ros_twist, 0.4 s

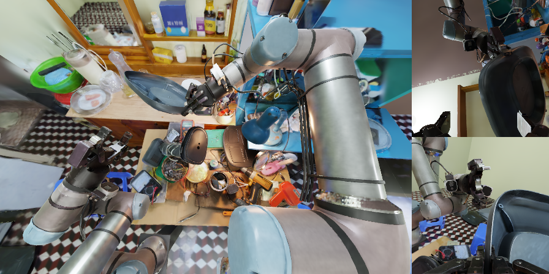R 556 78 441, -42 82 -38, 82 53 23, 8. L 451 240 490, 82 -51 24, 33 9 -94, 88. Camera 305 -13 790, 41 3 -91, 3 -100 -2

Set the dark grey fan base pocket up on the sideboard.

right_twist: {linear: {x: -0.047, y: -0.009, z: 0.025}, angular: {x: 0.16, y: 0.08, z: 0.11}}
right_gripper: {position: 0.000}
left_twist: {linear: {x: 0.019, y: -0.018, z: 0.017}, angular: {x: -0.16, y: -0.14, z: -0.14}}
left_gripper: {position: 0.088}
